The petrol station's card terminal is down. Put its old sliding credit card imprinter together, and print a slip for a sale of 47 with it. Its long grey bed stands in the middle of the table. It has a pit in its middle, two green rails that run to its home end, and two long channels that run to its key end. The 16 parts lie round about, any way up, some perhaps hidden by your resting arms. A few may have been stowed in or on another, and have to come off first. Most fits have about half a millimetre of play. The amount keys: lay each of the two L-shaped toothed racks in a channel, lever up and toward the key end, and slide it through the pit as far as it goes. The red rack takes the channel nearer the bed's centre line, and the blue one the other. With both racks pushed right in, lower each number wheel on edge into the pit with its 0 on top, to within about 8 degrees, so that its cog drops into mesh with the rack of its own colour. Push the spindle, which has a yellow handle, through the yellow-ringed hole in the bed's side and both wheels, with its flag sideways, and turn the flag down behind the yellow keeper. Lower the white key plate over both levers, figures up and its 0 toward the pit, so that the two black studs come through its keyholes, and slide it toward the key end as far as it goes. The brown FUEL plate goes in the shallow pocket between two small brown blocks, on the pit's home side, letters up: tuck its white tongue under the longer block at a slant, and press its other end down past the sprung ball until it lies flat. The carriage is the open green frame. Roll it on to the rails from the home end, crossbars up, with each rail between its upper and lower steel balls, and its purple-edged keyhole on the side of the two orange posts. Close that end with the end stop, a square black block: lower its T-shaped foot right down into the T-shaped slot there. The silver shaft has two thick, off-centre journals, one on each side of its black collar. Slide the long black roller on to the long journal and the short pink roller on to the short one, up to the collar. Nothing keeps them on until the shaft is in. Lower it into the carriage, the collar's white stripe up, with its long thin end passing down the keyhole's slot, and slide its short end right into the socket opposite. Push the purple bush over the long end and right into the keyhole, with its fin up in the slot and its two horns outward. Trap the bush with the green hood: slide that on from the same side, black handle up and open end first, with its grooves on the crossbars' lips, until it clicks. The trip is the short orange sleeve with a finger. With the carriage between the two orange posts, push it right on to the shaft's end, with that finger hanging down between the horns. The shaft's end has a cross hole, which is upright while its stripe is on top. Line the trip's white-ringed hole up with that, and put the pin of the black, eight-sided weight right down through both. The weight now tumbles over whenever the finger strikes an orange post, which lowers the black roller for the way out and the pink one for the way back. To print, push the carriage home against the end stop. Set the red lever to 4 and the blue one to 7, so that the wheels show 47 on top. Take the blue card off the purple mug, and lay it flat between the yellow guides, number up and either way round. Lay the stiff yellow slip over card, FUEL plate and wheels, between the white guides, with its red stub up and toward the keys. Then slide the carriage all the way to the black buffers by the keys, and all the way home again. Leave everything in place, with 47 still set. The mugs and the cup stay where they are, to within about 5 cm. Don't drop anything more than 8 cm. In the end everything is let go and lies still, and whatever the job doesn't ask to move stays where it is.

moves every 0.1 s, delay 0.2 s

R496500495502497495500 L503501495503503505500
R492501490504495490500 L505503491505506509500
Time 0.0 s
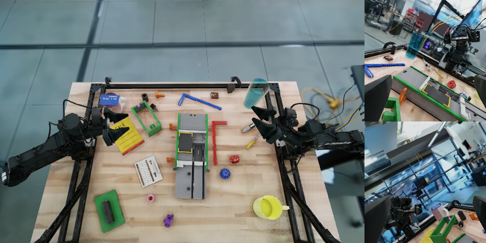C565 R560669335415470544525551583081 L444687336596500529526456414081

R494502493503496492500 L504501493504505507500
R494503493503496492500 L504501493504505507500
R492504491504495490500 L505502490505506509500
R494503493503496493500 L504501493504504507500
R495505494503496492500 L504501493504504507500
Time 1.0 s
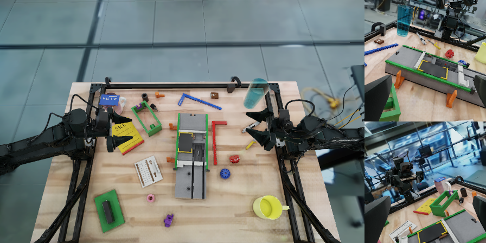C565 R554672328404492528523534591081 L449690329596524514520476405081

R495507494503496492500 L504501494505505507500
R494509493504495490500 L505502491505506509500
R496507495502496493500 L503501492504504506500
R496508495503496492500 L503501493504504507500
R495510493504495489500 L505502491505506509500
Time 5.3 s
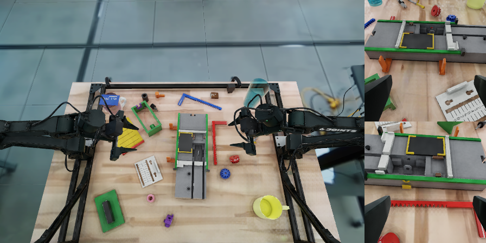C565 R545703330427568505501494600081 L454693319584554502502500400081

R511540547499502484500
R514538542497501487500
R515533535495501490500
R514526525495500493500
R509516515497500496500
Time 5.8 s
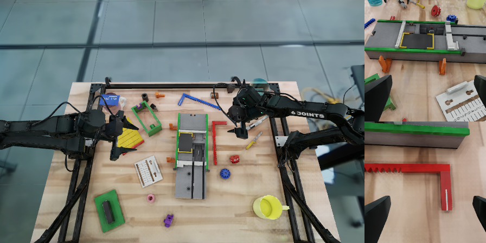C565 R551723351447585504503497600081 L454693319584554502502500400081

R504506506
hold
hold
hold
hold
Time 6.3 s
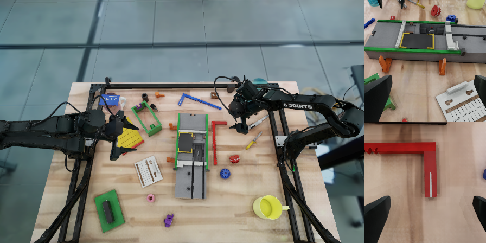C565 R553726355450586502503499600081 L454693319584554502502500400081

R497503500500500501460
R495507500500499501460
R495509500500499501468
R495507500500500501487
R496506500
R497506499
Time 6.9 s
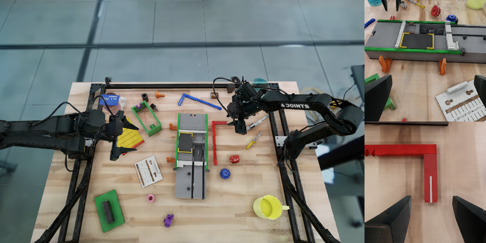C565 R551729355448585502502499600038 L454693319584554502502500400081

R498506500
R498505500
R498505500
R498505500
R499505500
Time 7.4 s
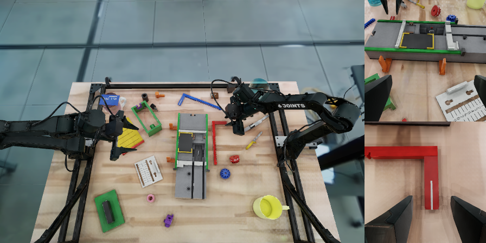C565 R550731355448585502502499600037 L454693319584554502502500400081

R499504500
R499504500
R498504500
R498505500
R499505500
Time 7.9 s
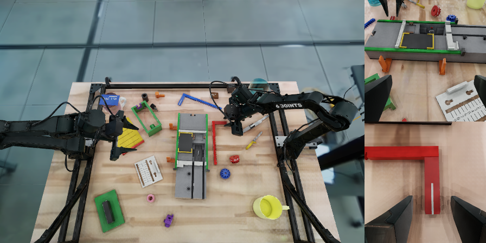C565 R549733355448585502502499600037 L454693319584554502502500400081

R499504500
R498504500
R498504499
R499503499
R500502500500499500464
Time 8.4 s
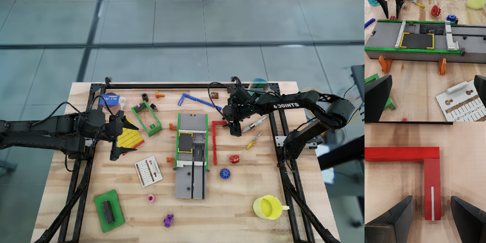C565 R547735355448585502502499600037 L454693319584555502502500400081

R500501500500499500464
R500501500500500500477
R501501500500500500486
R501501500500500500486
R501501500500500500486
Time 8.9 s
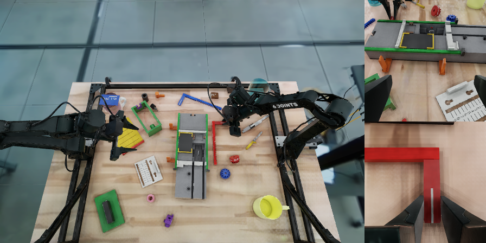C565 R547735355448585501502499600016 L454693319584555502502500400081

hold
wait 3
R501487500
R501473499
R500455500
R500445500
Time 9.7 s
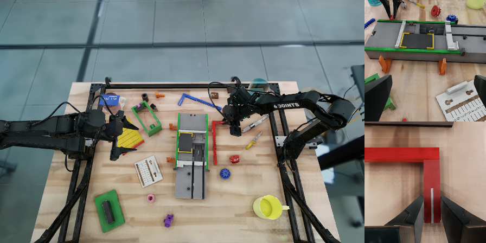C565 R548731355448586501502500600016 L454693319584555502502500400081

R500444500
R500448500
R499469500
R499488500
hold
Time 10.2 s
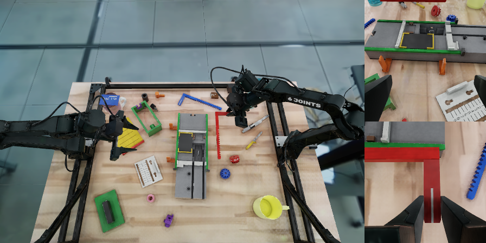C565 R548707355448585501502499600016 L454693319584555502502500400081

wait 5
R499499500500499500490
R495498498503495500490
R490495497506491500490
R484492494510487500490
R480489492514483500490
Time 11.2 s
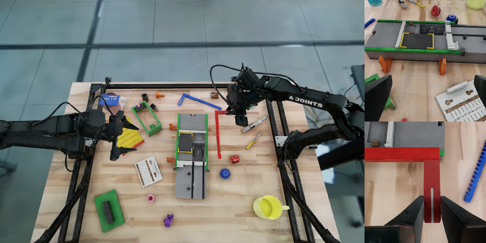C565 R546706355448585501496496600016 L454693319584555502502500400081

R476486489517479501490
R472484486519475501490
R468482481521473502490
R465479476523471502490
R464476471525470503490
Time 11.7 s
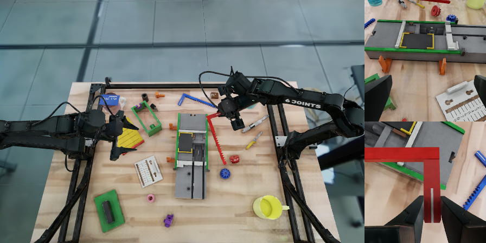C565 R533700348445583505459468586016 L454693319584555502502500400081

R464474466526469504490
R464472460527467505490
R465470455528467506490
R467469449529467507490
R470468445528469507490
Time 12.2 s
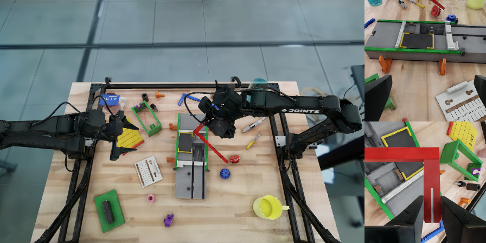C565 R514687330435576507429436530016 L454693319584555502502500400081

R475467441528470508490
R480467438527471509490
R485468437527472510490
R490468437526474510490
R495469438524477511490
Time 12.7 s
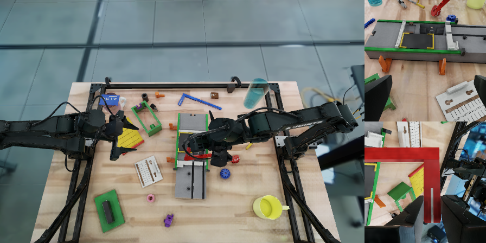C565 R502671300422563501442429460016 L454693319584555502502500400081

R500470441521479511490
R504472445519481510490
R507475451518483509490
R508478457516486509490
R508482463513489508490
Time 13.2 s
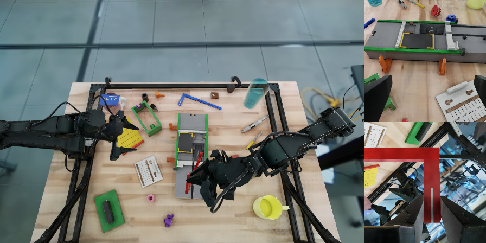C565 R502657271414550490477444420016 L454693319584555502502500400081

R508485471510491507490
R506489479507494505490
R504494488504497503490
R502498495
hold
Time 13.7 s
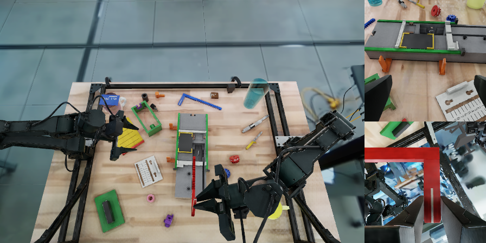C565 R505651257411543484495456410016 L454693319584555502502500400081

hold
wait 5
R498505499
R495519497
R493535496
R494550495
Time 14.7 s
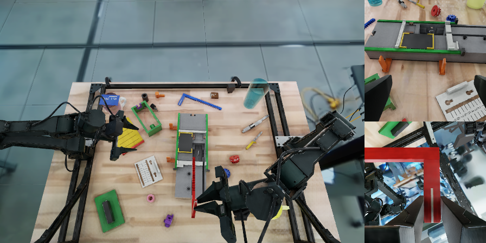C565 R505653257411542484495456410016 L454693319584555502502500400081

R496558497
R500559500
R503555503
R505544504
R504527503
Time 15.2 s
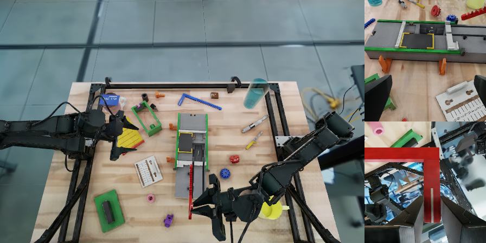C565 R504680256411543484495457410016 L454693319584555502502500400081

R502511502
hold
hold
hold
hold
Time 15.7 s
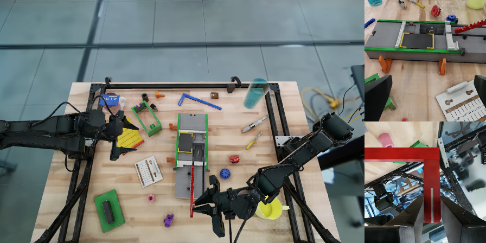C565 R505687257411543484495457410016 L454693319584555502502500400081

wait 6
R501501500500499499490
R501503500500499498490
R502504500500498497490
R502504500500498498490
R501503500
R501502500
hold
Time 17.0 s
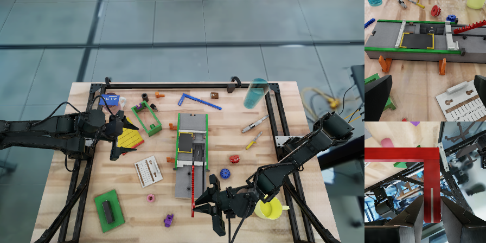C565 R506688257413545482496456410016 L454693319584555502502500400081

hold
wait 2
R499500499500499498490
R498500499500499497490
R499500500
R500503500
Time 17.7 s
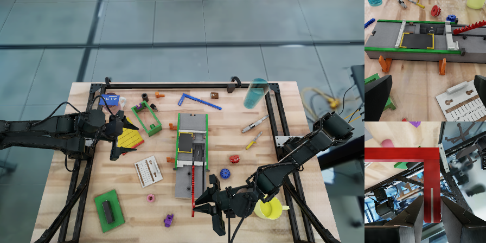C565 R506688257414547482496457410016 L454693319584555502502500400081

R500505500
R500504500
R500504500
R499503500
R500504500
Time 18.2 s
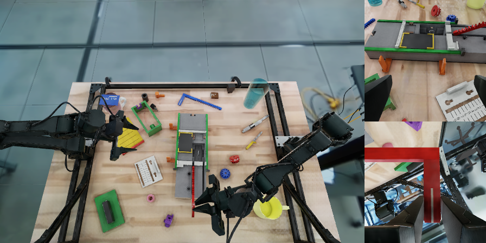C565 R506690257414547481495457410016 L454693319584555502502500400081

R500504501
R500502501
hold
hold
hold
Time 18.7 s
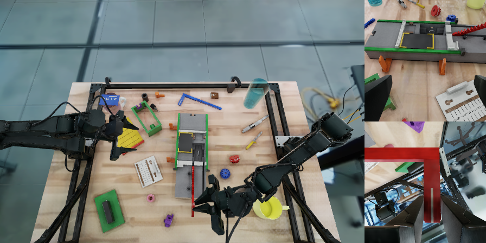C565 R506691258414547482495457410016 L454693319584555502502500400081

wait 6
R500506498502500499490
R499512496505500499490
R499514495506500500490
R500514494506500500490
R500510496505500500490
R499510496505500500490
R499511495505500500490
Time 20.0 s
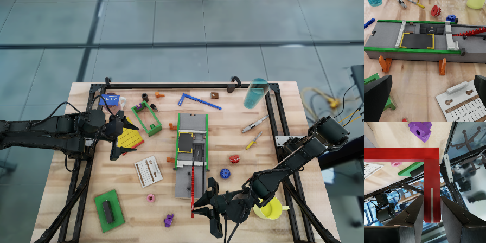C565 R506697256414550486495464407016 L454693319584555502502500400081

R499513495506501499490
R499513495506500499490
R499510496505500500490
R500511496505500500490
R500513497506500500490
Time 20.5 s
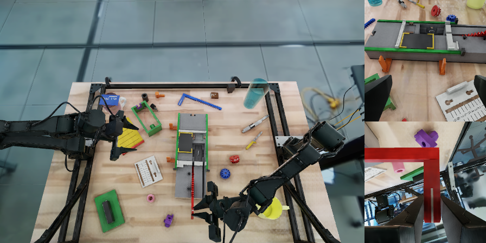C565 R505704254415552490495473404016 L454693319584555502502500400081

R500514497507500500490
R499514497507501500490
R499514496507501500490
R500512496505500500490
R500512498505500500490
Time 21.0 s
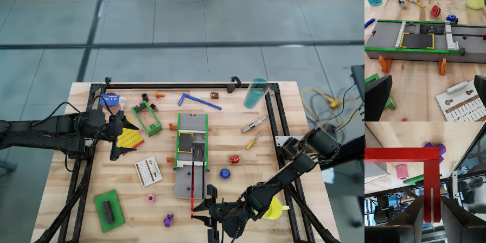C565 R505711252415553497494484401016 L454693319584555502502500400081

R500513497506500500490
R499514497507500500490
R499514497507500500490
R499514497507500500490
R499511497506500500490
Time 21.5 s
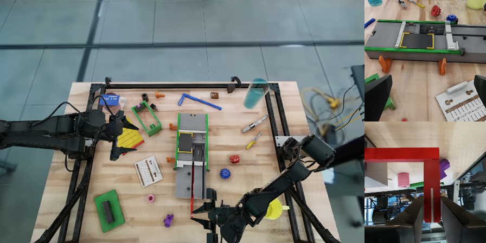C565 R505717251415553502495494400016 L454693319584555502502500400081

R500506505503500500490
R501501511
R501501515
R501501515
R501501515
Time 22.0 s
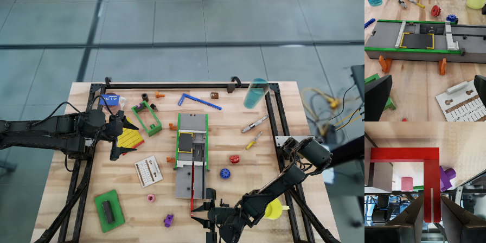C565 R506720254415553504495500400016 L454693319584555502502500400081

R501501514
R501500515
R501501515
R501501514
R501501515
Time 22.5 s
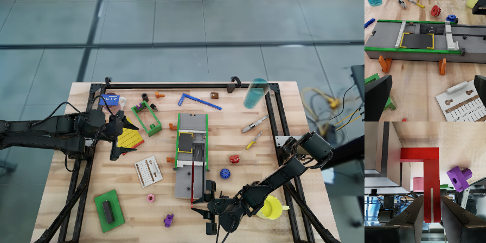C565 R506720261415553504495500400016 L454693319584555502502500400081

R501500515
R501500515
R500500509
R500501509
R501501512
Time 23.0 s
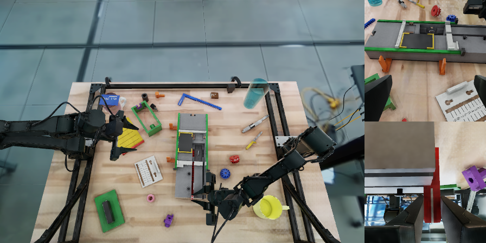C565 R506720268415553504495500400016 L454693319584555502502500400081

R501501515
R501501515
R501500509
R501501508501500500514
R501501511
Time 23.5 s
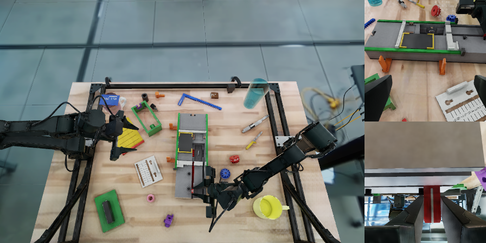C565 R506720274415553504495500400016 L454693319584555502502500400081

R501501515
R501500514500500500492
R501500513500500500490
R500500511500500500494
R501500509
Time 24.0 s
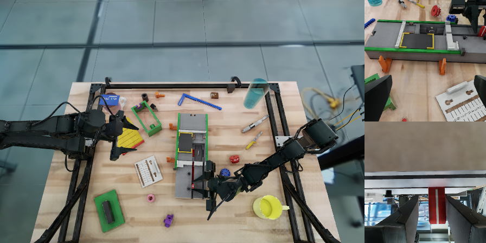C565 R507721280415553504494499400020 L454693319584555502502500400081

R501500508
R500500508
R500501508
R501500506
R501500506
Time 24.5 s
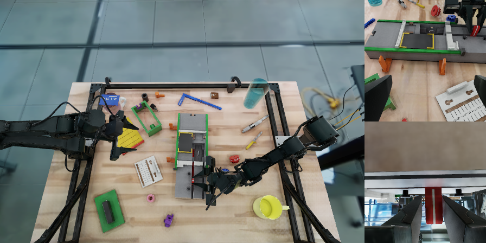C565 R507721285416553504494499400020 L454693319584555502502500400081

R501500506
R500500505
R500500504
R500500504
R500500504
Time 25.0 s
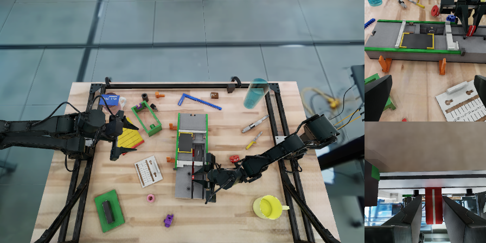C565 R507721287416553504494499400020 L454693319584555502502500400081

R500500504
R501500504
R501500504
R501500504
R500500504
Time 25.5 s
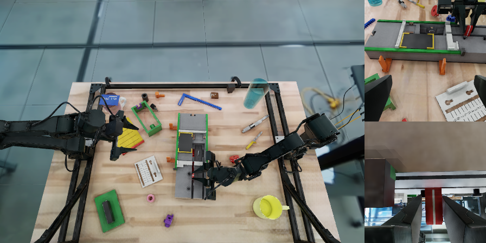C565 R507721289416553504494499400020 L454693319584555502502500400081

R500500504
R500500504
R501500502
hold
hold
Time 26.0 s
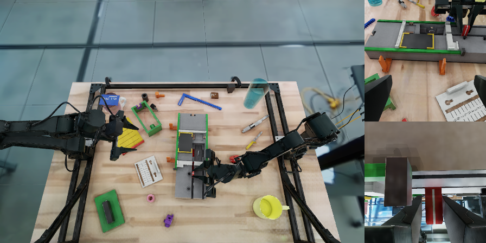C565 R507721291416553504494499400020 L454693319584555502502500400081

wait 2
R500500501
R500501502
R500501503
R500499503
R500499502
R500500502
R500500502
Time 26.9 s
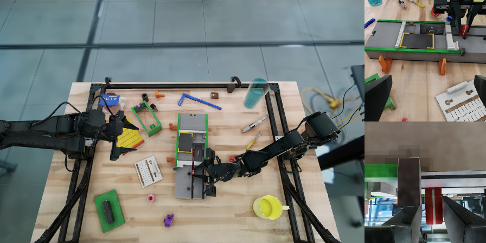C565 R508721292416553504494499400020 L454693319584555502502500400081

R500500503
R500500503
R500500502
R500500502501500500500
R500500502
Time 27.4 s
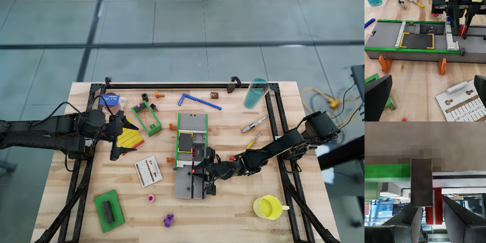C565 R508721293416553504494499400020 L454693319584555502502500400081

R500500503
R500500503
R500500503
R500500500
hold
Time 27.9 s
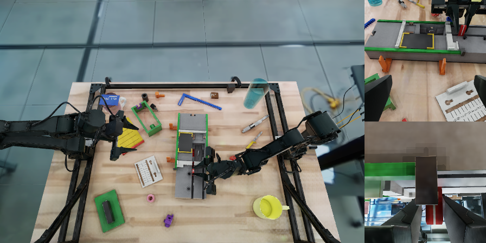C565 R508721293415553503495499400020 L454693319584555502502500400081

hold
hold
hold
R499500501500500500507
R499499500500499500507
R500499500500500500505
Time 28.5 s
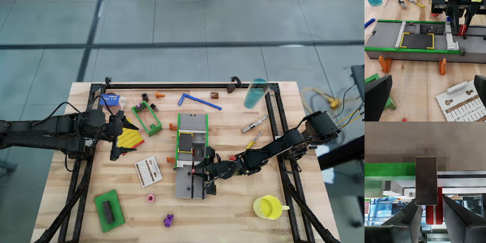C565 R508721294415553504495500400022 L454693319584555502502500400081

hold
hold
hold
R503499500
R506497500
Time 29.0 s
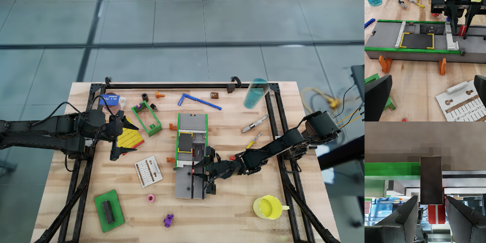C565 R508721294416553505495500400027 L454693319584555502502500400081

R507496499
R506497500
R506498500
R505497500
R505498500
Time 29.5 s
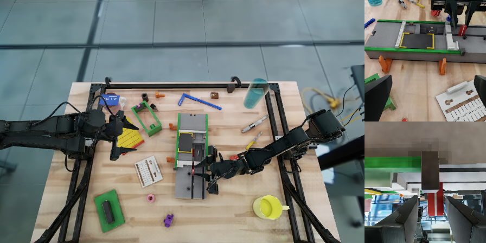C565 R510719294415553504495500400027 L454693319584555502502500400081

R505499500
R505499500
R504499500
R503498500
R503499500500500500540
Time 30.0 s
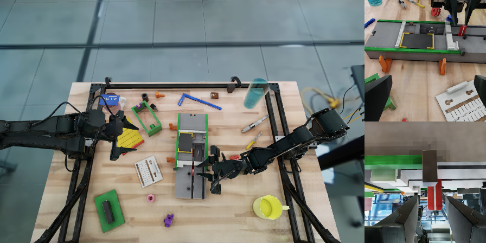C565 R512718294415553504495500400027 L454693319584555502502500400081

R504499501500500500540
R505498500500500500540
R504498500500500500523
R504499500500500499511
R504499500
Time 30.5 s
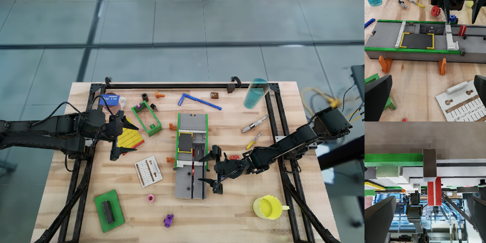C565 R514717294415553504495500400079 L454693319584555502502500400081

R503499500
hold
hold
hold
hold
